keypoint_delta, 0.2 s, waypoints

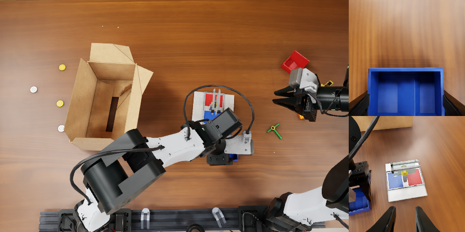R 271 708 274, -79 57 24, 29 0 96, 20. L 165 888 169, 49 87 -1, -2 0 -100, 60. Camera 908, 0 95 30, 100 0 0

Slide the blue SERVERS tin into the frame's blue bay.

R500500500501500505499500496 L501480500507498518500498494
